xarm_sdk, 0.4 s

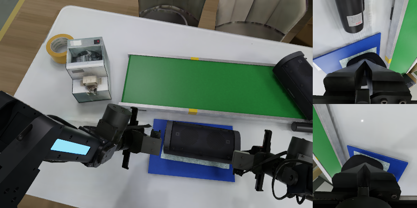R 316 -261 69, 47 33 -82, -88 6 -47, 0. L 335 56 87, 35 -45 -82, 89 -10 44, 0. Camera 141 3 760, 41 3 -91, 9 -100 0
right.set_servo_cartesian([315.6, -260.5, 69.1, -150.1, 18.3, -83.6])
right.set_gripper_position(0)
left.set_servo_cartesian([334.5, 56.1, 87.3, 151.8, 21.8, 72.4])
left.set_gripper_position(0)

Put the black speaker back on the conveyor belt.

right.set_servo_cartesian([315.7, -260.6, 69.1, -150.1, 18.2, -83.6])
left.set_servo_cartesian([320.3, 48.5, 78.6, 151.0, 24.4, 71.5])
